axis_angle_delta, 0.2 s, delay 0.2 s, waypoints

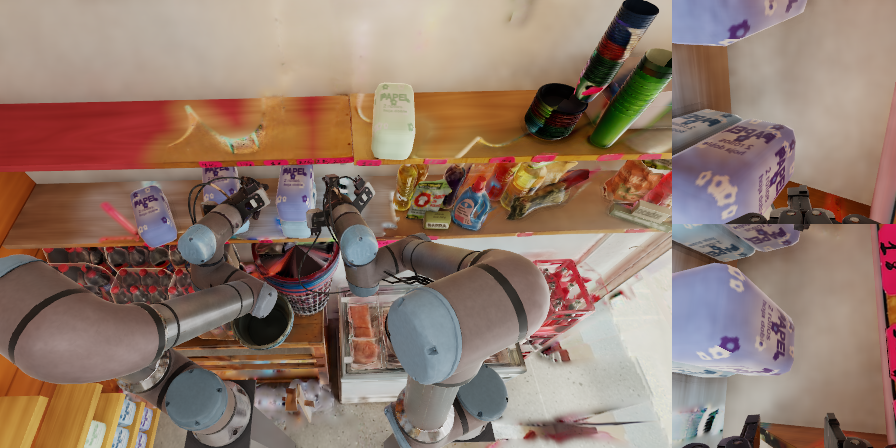R 526 16 284, 89 23 -40, 40 1 91, 47. L 529 197 290, 86 -34 -38, 41 1 91, 0. Camera -160 0 1096, 57 0 -82, -2 -100 -1

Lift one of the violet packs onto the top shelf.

right position: 1.1 1.3 -0.9; rotation: 0.54 -0.76 -0.35 2.5; gripper: 4.7
left position: 1.1 0.2 -1.1; rotation: 0.44 -0.85 -0.29 3.1; gripper: 0.0
